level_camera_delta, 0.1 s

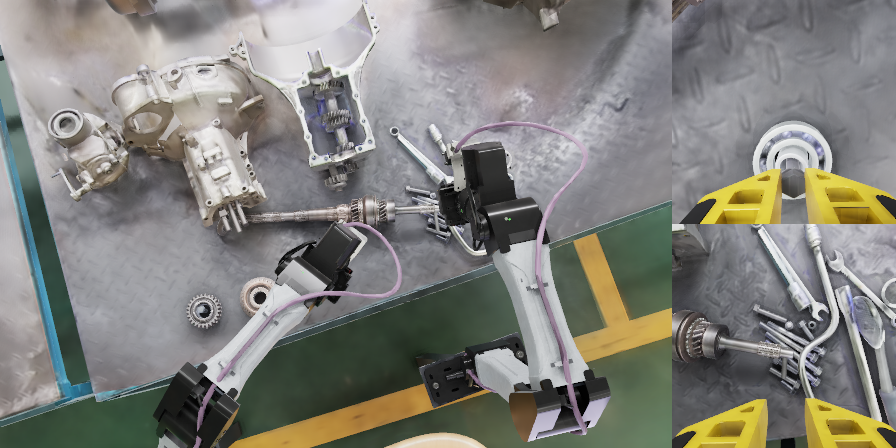R 210 976 260, -9 91 41, 98 0 21, 19. L -10 1134 150, 16 96 22, 80 0 -60, 11. Camera 1187, 0 98 21, 100 0 0

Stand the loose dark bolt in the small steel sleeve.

R500500500500500500499 L500500500500500500519
